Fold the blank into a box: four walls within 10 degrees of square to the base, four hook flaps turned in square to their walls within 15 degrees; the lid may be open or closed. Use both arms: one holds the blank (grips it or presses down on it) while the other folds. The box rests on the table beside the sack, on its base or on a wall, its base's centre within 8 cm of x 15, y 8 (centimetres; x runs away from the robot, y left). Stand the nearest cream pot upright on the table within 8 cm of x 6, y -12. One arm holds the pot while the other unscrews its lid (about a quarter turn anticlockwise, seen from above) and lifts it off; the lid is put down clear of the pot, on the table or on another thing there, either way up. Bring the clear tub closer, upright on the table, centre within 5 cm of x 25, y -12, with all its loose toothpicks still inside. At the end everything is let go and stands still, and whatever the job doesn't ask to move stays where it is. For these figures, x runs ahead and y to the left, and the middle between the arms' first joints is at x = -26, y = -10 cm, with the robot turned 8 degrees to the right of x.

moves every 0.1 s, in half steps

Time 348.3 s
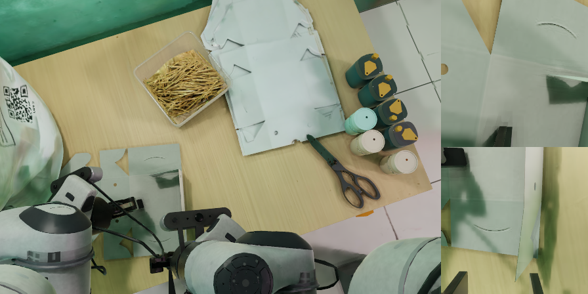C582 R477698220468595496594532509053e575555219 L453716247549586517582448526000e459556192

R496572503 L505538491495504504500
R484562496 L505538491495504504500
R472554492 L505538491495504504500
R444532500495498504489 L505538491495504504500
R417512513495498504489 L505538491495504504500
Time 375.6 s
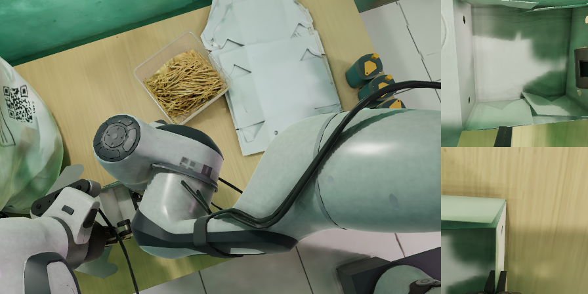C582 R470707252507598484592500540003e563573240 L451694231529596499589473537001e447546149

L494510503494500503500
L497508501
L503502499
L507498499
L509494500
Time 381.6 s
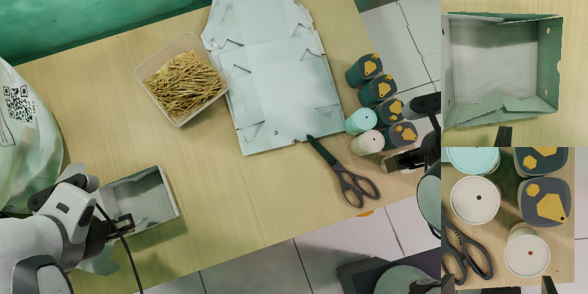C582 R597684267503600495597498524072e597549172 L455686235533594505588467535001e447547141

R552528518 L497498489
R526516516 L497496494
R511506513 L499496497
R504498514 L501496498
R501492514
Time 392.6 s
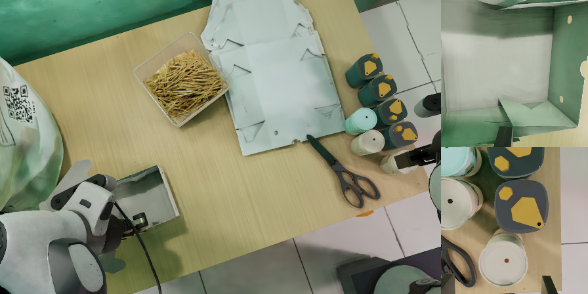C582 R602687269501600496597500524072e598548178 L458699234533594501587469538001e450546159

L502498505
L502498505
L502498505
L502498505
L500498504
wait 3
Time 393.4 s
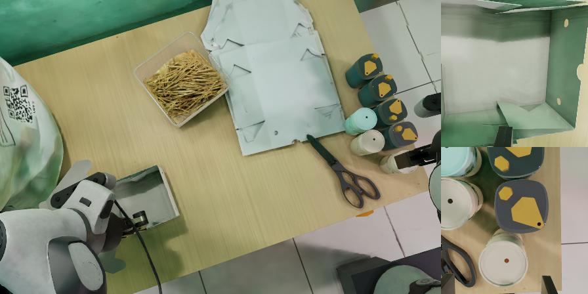C582 R602687269501600496597500524072e598548178 L458699235533594501587469538001e450546159

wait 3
L501484498
L499470497
L490442497504500502500
L481418497509500505500
L482412495512498504500
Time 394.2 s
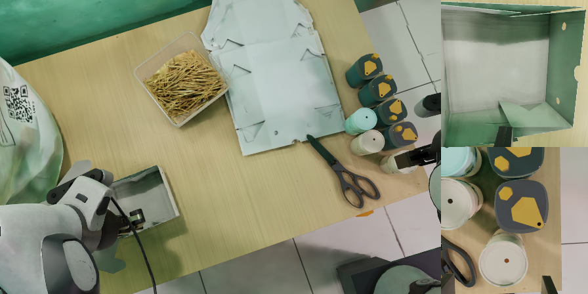C582 R602687269501600496597500524072e598548178 L457695236533595501588469537001e450546156

L486416493512498502500
L494438486510498503500
L498464478504498505500
L500482475502498505500
L500490475502498505500
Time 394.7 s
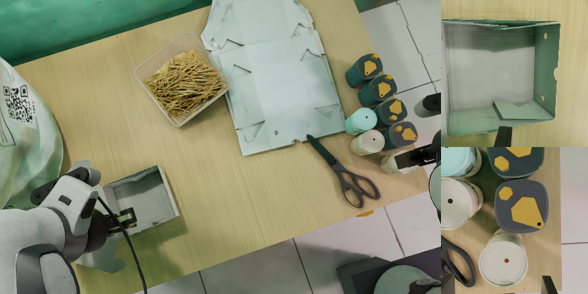C582 R602687269501600496597500524072e598548178 L456687238534594505587467536001e449546146

L499492477501498507500
L498490478502498505500
L497488485
L499484493
L498486499
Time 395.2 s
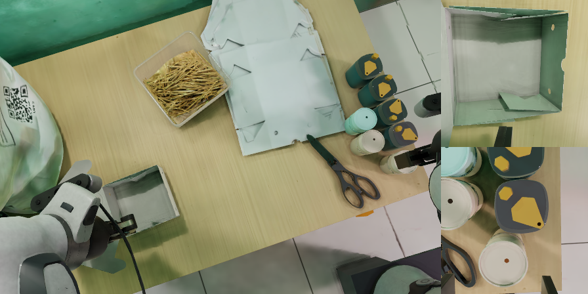C582 R602687269501600496597500524072e598548178 L455687235532595504588469536001e449547143

L501490503
L501496503
hold
L498504504
L498504504
L498504504
L498504504
L498504504
L497504505
L497504505
L497504505
L498504504
L498504504
L498504504
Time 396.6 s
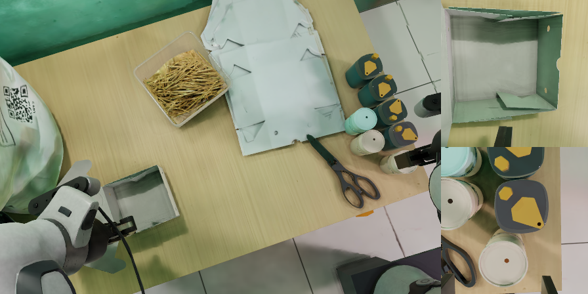C582 R602687269501600496597500524072e598548178 L455686235532595506588468536001e449547139

L498504504
L498502504
hold
hold
hold
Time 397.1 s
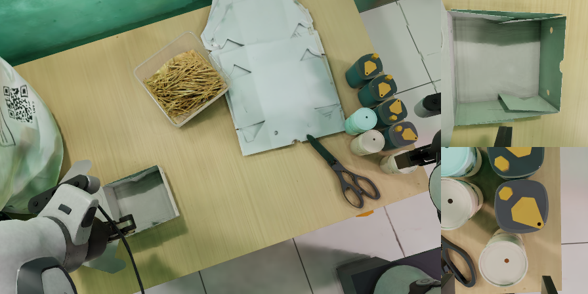C582 R602687269501600496597500524072e598548178 L455686235531595506588469537001e449547141

hold
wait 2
R501516498 L517492507
R501532498 L534484513
R501558498 L571470528
R501580498 L605458541
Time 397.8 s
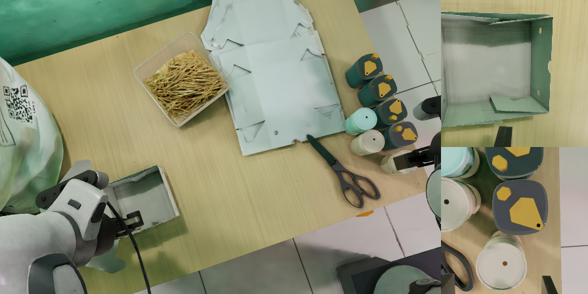C582 R602690269502600499597499524072e599547179 L460684237530595505589470535001e449547142

R498580499 L628460545489496494518
R498572499493500501500 L639464541479494489518
R499556502493502501500 L635476535459488483536
R500544504 L629488534441484478524
R499528506 L626496539431482477538
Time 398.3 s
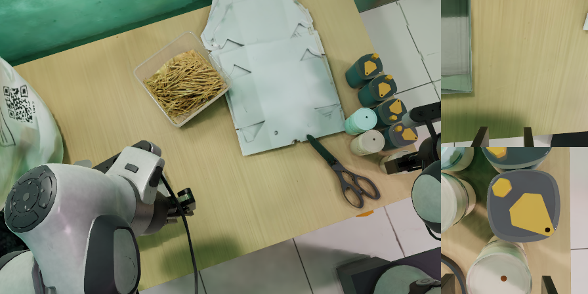C582 R602699268501600498597499524072e600546191 L484677242535593490585472544035e453546152

R498518508 L625502545426482477524
R500512509496500500460 L626518544424484476537
R499510511497500501460 L626528539426484477525
R499510511497500501460 L610550526428484478532
R500510509497500501460 L596566514431482477520
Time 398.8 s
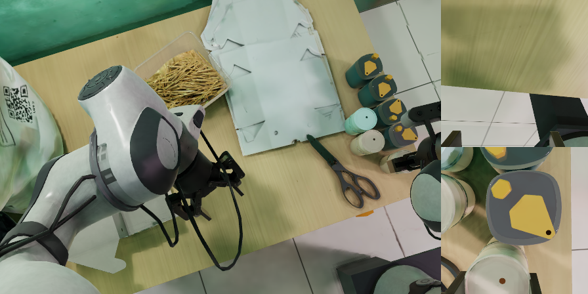C582 R602700268501600498597500524051e600546193 L505682246547575454578488561080e463553185

R502494501496500500460 L572586500435482477514
R505476491496500500460 L553596489440482477500
R500456479496500500460 L537594486457486482500
R494436472 L529584488474488484500
R466432462503484499490 L528562494489492487500
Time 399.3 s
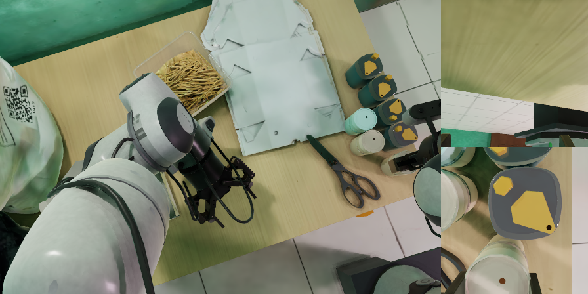C582 R602697267501600494597501524051e599546189 L512703240554556437574504567088e469570209

R435434452504468500490 L526540498498492487500
R397448439506438501490 L523526503504494488500e491516518
R376464426506416501490 L519522508506492489500
R373478420507400499490e341612295 L515512510506492489500
R384488419509392496490e388604308 L511504510506492489500
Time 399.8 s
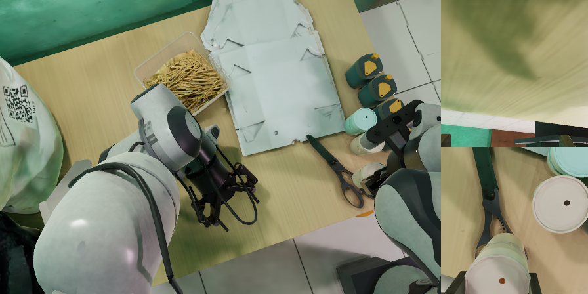C582 R579690259499600493580505559051e590551170 L514710238554554436574505567088e470575213

R389494419512382495490e444590331 L510496512506492489500
R391494424512382495490 L510492512506492489500
R393490433511388497490 L511490513506492489500
R385492435506392501490 L511490513506492489500
R375494437503394504490 L507492508504494493500
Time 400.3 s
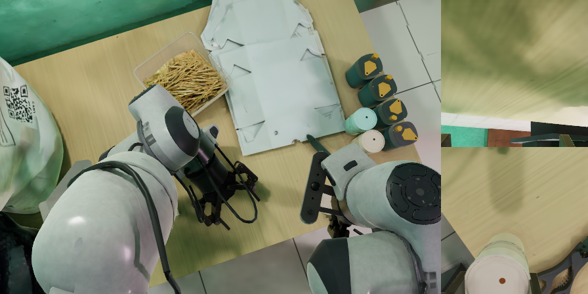C582 R557691245506600499518500598051e587559153 L515710239557553438573502569088e470575214

R368496442502394505490 L503494504503496495500
R362500441500394504490 L503494499
R358504439498394504490 L502496496
R363506439496398503490 L501496494
R369506445496400500490 L499496493
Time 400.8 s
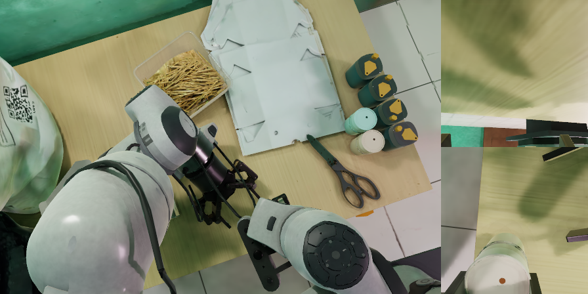C582 R532691234503600504453498588051e590556157 L515709240559553439572500570088e469575214

R391508467496418500490 L498496495
R408510490496432500490 L499496497
R430516531496458500490 L498496499
R442522562496476500490 L500494500
R457526568496490500490 L500496500
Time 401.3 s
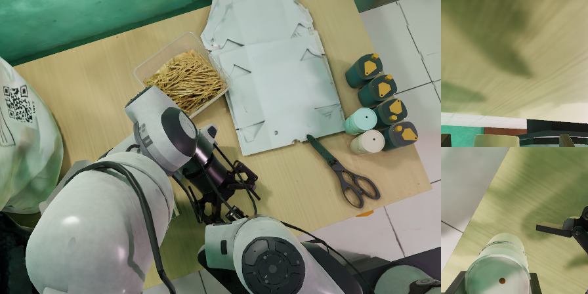C582 R517694235503600506425499566051e584551173 L515709240559553439572500570088e469575213

R465526558493496501490
R473524533494500503490
R480522517
R488514505e502496557
R496508503e501498532
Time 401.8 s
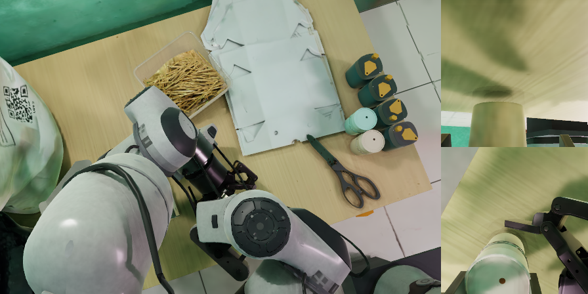C582 R513698240501600502424499565051e579549191 L515709240559553439572499570088e469574213

hold
R503500504
R504500505
R505500507505502496490
R504500505
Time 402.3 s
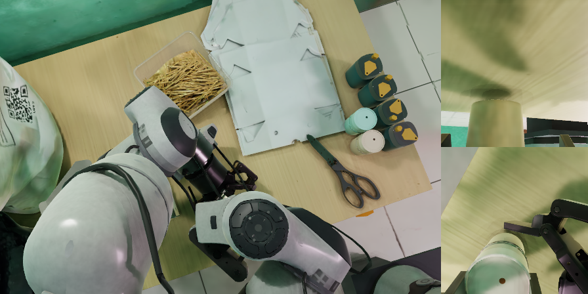C582 R513698240501600502424499565051e580549192 L515709240559553439572499570088e469574213

R504500505
R504500505
R503500504
R503500504
hold
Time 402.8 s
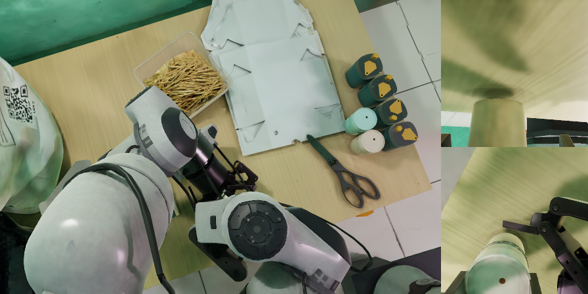C582 R513698241502600503425499566051e579549192 L515709240559553439572499569088e469574213

hold
hold
R502496501 L495502497499500502460
R502492501 L490502493499500502460
R502492501 L490502493499500502460
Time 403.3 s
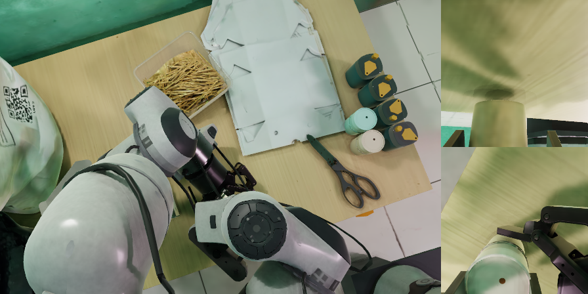C582 R513698241502600503425500566051e580549192 L515709239559553439572500570062e469574213

R502494501 L492502494499500502460
R502496501 L494500495500500500460
R500496500 L498498499500502500460
R500496500500482500490 L498498499500502500460
R499496502500464500490 L498498499500502500460
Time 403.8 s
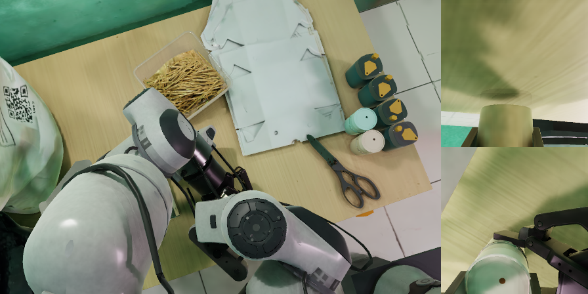C582 R513698241503600503423500564051e580549192 L514709239559553439572500570045e469574213

R496498503500422500490 L498500499500502500460
R495500502499386502490 L496502498
R491500500496360503490 L496502495
R490502497494346503490 L496504495
R490504497494346503490 L494506495
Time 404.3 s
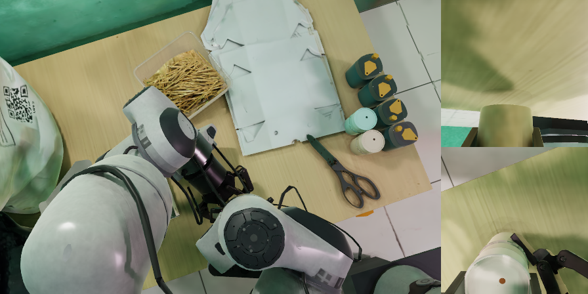C582 R513696242502600505400502494051e582548195 L515708239559553439572499570045e469573212

R489506494494350503490 L494508495
R492506494495374504490 L494508495
R492506494495396504490 L494508495
R495508493495436504490 L495508493
R497510492495464504490 L497506492
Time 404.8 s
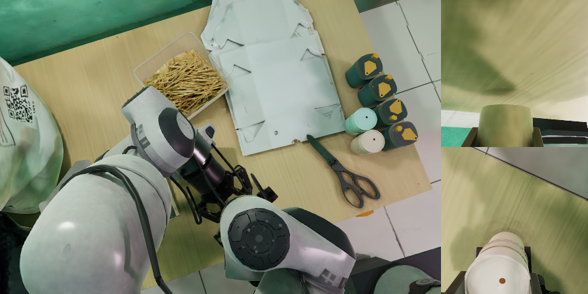C582 R512695241500600505426503432051e584548196 L514709240559553440571500570045e469574213

R499510493495484506490 L499506493
R501508494495490506490 L499504493
R502494496495494506490 L500502496
R502480496495496504490
R507472499495498504490
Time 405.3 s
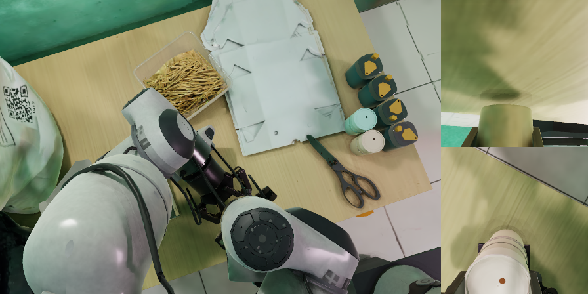C582 R511693241498600504429501430051e586547196 L514709239559553439571501570045e469574213

R512466502
R536472510497508501490
R555480515498516499490 L496496503
R562492515499520497490 L495496506
R563502508496522498490 L495496506
